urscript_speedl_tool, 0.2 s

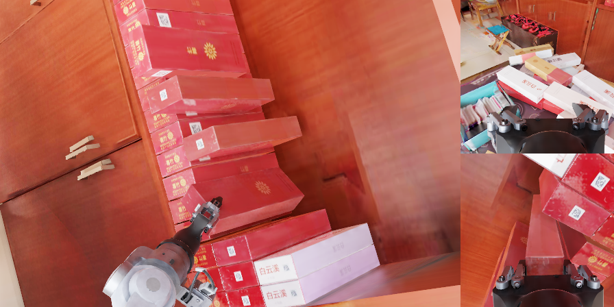R 793 835 363, 70 22 68, 18 86 -47, 47. L -349 849 272, 21 58 79, 97 -1 -24, 90. Camera 1227, 65 65 38, 71 -71 0

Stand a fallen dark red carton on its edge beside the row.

speedl(in_tool([0.022, -0.006, -0.008, -0.31, -0.02, -0.64]), a=5) # right
rq_move(249) # right
speedl(in_tool([0.000, 0.000, 0.000, 0.00, 0.00, 0.00]), a=5) # left
rq_move(0) # left
